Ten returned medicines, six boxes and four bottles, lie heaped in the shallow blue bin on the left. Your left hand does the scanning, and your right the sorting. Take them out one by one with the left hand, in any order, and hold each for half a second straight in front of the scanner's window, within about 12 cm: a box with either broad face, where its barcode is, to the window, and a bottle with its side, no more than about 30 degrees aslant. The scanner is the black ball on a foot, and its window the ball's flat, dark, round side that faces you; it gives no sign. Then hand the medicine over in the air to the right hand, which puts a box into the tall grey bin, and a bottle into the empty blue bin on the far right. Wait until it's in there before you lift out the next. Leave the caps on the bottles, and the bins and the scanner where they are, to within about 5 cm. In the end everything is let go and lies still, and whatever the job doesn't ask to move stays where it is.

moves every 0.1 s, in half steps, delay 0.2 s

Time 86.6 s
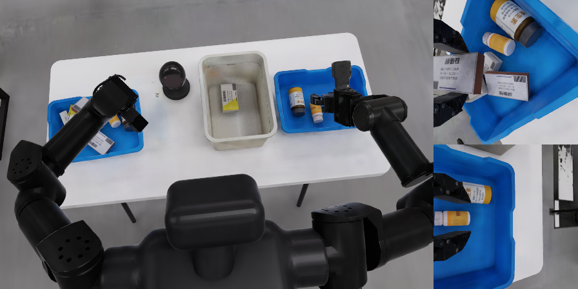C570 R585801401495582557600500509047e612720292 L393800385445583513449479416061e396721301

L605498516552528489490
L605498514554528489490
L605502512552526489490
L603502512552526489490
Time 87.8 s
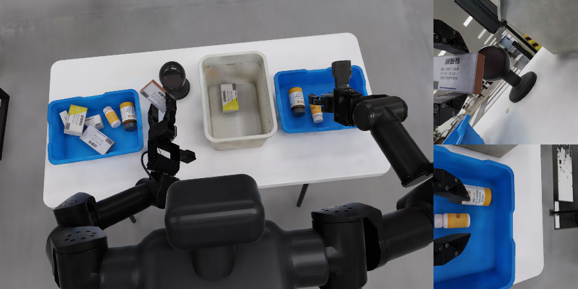C570 R583800401492582556599503510064e612720292 L452796399493514599425564486061e412749281

R420452494496494534500 L509510505512504500490
R414450491493494537500 L502506500
R410448492493494537500
R410450492493494537500
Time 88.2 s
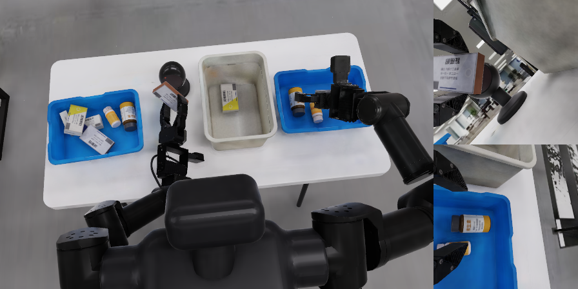C570 R569793399472581552596525512084e613719292 L459799400500499600426567500061e428754280

R410450492493492539500
R410450492493494539500
R410450492493494539500
R409450490493494539500
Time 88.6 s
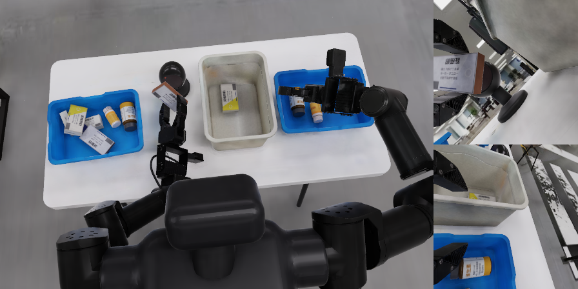C570 R550782396448572546584552515084e611720295 L459799400499499600426567500061e428754280

R410450492493494537500e470532514 L505480493499506492490
R409452490493492539500e464534515 L506460485498514484490
R405454489493494541500 L512424473496528467490
R407460490491494539500 L521396462494538455490
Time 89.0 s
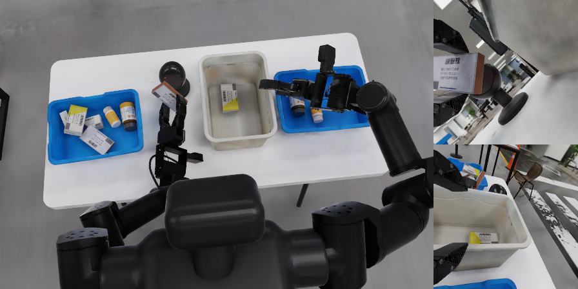C570 R531771394428557539566574515084e606725297 L459796399502500600428570502061e422753278

R403464489491492541500 L530380460494542451490
R401472487490492543500 L539386461495544449490
R399482487490494543500 L549402464495544449490
R397488486490494543500 L553414469494542451490
